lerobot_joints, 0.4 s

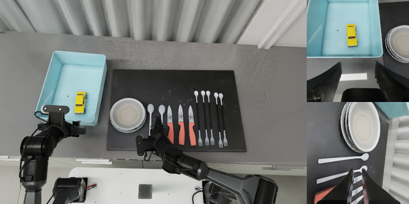R joints 66 78 -55 -41 46 -8, 219 -24 99, 63 25 -73, 74 6 66, 14. L joints 0 50 -58 -4 68 6, 212 283 163, 54 -2 -84, -5 -100 -1, 59. Camera 0 -1 921, 38 -2 -93, 3 -100 3
{"right_j1.pos": 66.3, "right_j2.pos": 77.9, "right_j3.pos": -55.4, "right_j4.pos": -41.1, "right_j5.pos": 46.0, "right_j6.pos": -8.3, "right_grip.pos": 14, "left_j1.pos": 0.2, "left_j2.pos": 49.9, "left_j3.pos": -57.8, "left_j4.pos": -4.4, "left_j5.pos": 67.6, "left_j6.pos": 6.0, "left_grip.pos": 59}

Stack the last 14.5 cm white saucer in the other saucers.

{"right_j1.pos": 38.3, "right_j2.pos": 58.3, "right_j3.pos": -48.8, "right_j4.pos": -15.0, "right_j5.pos": 55.0, "right_j6.pos": -7.0, "right_grip.pos": 61, "left_j1.pos": 0.2, "left_j2.pos": 49.9, "left_j3.pos": -57.8, "left_j4.pos": -4.4, "left_j5.pos": 67.6, "left_j6.pos": 6.0, "left_grip.pos": 60}
